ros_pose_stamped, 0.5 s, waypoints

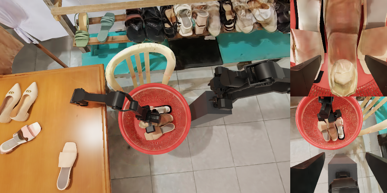R -3 -276 203, 1 41 -91, 100 -3 0, 71. L -84 -2 -237, -4 -23 -97, -97 -24 9, 78. Camera -229 16 921, 27 2 -96, 1 -100 -1
right_pose: {position: {x: -0.0028, y: -0.2764, z: 0.2026}, orientation: {x: -0.701, y: -0.681, z: -0.152, w: 0.148}}
right_gripper: {position: 0.0706}
left_pose: {position: {x: -0.0840, y: -0.0018, z: -0.2375}, orientation: {x: 0.784, y: -0.610, z: 0.056, w: 0.103}}
left_gripper: {position: 0.0780}

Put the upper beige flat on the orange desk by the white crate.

right_pose: {position: {x: -0.0017, y: -0.2747, z: 0.2013}, orientation: {x: -0.702, y: -0.682, z: -0.148, w: 0.142}}
right_gripper: {position: 0.0708}
left_pose: {position: {x: -0.0857, y: -0.0096, z: -0.2812}, orientation: {x: 0.785, y: -0.608, z: 0.044, w: 0.111}}
left_gripper: {position: 0.0778}
